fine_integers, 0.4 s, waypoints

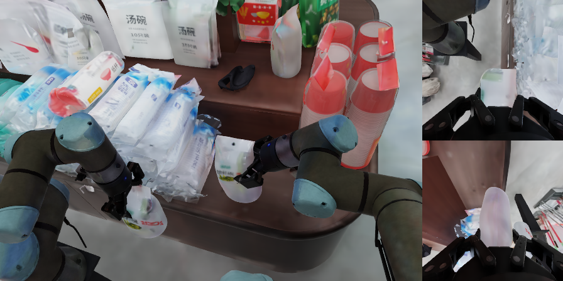R 391 -61 288, 3 70 -71, -100 4 0, 75. L 214 188 288, 0 0 -100, 100 0 0, 71. Camera -16 -232 980, 54 32 -78, 33 -93 -16
39051,-6051,28776,-17247,17895,7078,7509,21434,18757,28774,-22186,-22200,-63,7114

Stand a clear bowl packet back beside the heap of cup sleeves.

39455,-3646,18170,-19329,16198,8019,3525,21434,18755,28775,-22188,-22203,-63,3486
